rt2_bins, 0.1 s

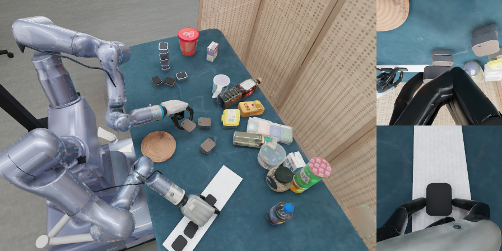R 392 -332 12, 52 30 -80, 49 -87 0, 39, tips 8 94 120, -3 127 144, -13 80 91, -31 83 85, -46 81 73. L 406 -18 105, 37 -58 -73, 85 53 0, 46, tips 13 92 121, 31 131 139, 33 73 86, 42 80 64, 58 79 56. Camera 252 -503 907, 17 50 -85, 95 -32 0

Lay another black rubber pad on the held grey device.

0 128 128 129 128 128 127 193 128 128 128 128 128 128 128 128 128 128 128 128 128 128 128 128 128 128 128 128 128 192 128 128 128 128 128 128 128 128 128 128 128 128 128 128 128
